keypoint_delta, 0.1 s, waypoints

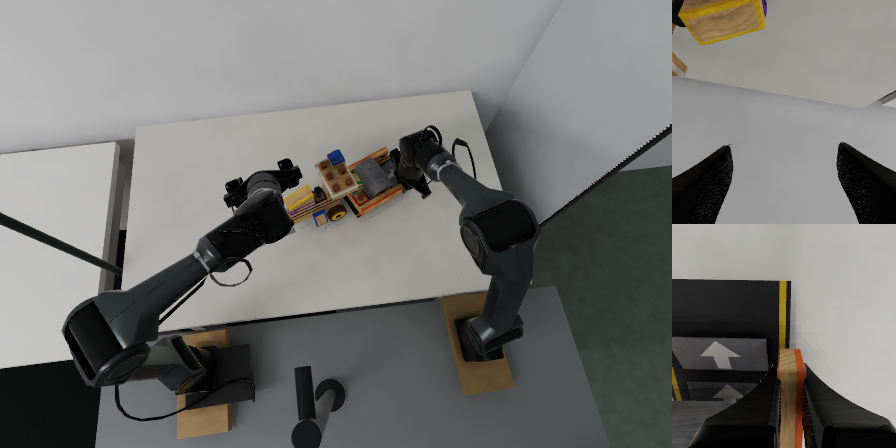R 162 871 451, -3 100 1, 53 3 -85, 15. L -159 644 360, -24 68 70, -92 7 -38, 81. Camera 908, -2 93 37, 100 2 0

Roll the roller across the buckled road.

R498500500511500489494500515 L499501499497499500506499501
